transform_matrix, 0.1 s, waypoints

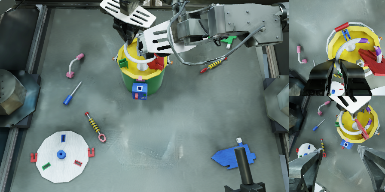R 7 -2 308, 35 49 -80, 44 -84 -32, 63. L 124 70 191, -1 0 -100, -49 -87 0, 9. Camera -374 3 836, 44 2 -90, 3 -100 -1
right matrix: 0.825 0.442 0.352 0.007 0.241 -0.839 0.488 -0.002 0.511 -0.318 -0.798 0.308; gripper: 0.063
left matrix: 0.873 -0.487 -0.012 0.124 -0.487 -0.873 0.004 0.070 -0.012 0.002 -1.000 0.191; gripper: 0.009

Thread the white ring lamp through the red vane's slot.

right matrix: 0.824 0.443 0.353 0.007 0.242 -0.839 0.488 -0.002 0.512 -0.317 -0.798 0.309
left matrix: 0.944 -0.329 -0.003 0.113 -0.329 -0.944 0.002 0.073 -0.004 0.000 -1.000 0.191; gripper: 0.000
